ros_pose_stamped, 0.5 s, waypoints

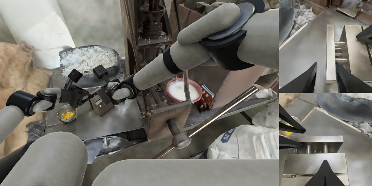R 494 220 198, 54 55 -63, 72 -69 1, 0. L 495 295 181, 59 -54 -60, -66 -75 2, 30. Base. Camera 63 60 640, 70 0 -72, 0 -100 -1
right_pose: {position: {x: 0.4942, y: 0.2197, z: 0.1982}, orientation: {x: -0.830, y: -0.356, z: -0.397, w: 0.162}}
right_gripper: {position: 0.0000}
left_pose: {position: {x: 0.4951, y: 0.2955, z: 0.1813}, orientation: {x: 0.838, y: -0.311, z: 0.415, w: 0.168}}
left_gripper: {position: 0.0295}
base: {forward: 0.0000, left: 0.0000, turn_left: 0.000}

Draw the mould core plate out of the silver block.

right_pose: {position: {x: 0.4845, y: 0.2131, z: 0.1836}, orientation: {x: -0.838, y: -0.361, z: -0.377, w: 0.160}}
left_pose: {position: {x: 0.5002, y: 0.2987, z: 0.1813}, orientation: {x: 0.837, y: -0.314, z: 0.415, w: 0.169}}
left_gripper: {position: 0.0300}
